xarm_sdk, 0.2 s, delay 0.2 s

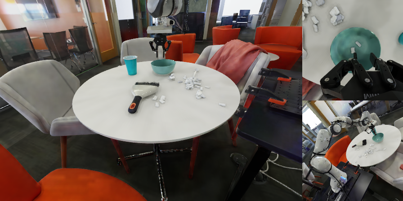R 757 -72 120, 2 -1 -100, 85 53 1, 39. Camera 175 616 347, 60 -59 -54, -73 -68 -6
arm.set_servo_cartesian([756.5, -72.2, 120.2, 179.4, 0.8, 121.8])
arm.set_gripper_position(379)

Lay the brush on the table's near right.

arm.set_servo_cartesian([717.8, -10.8, 119.0, 179.9, -0.1, 121.3])
arm.set_gripper_position(437)
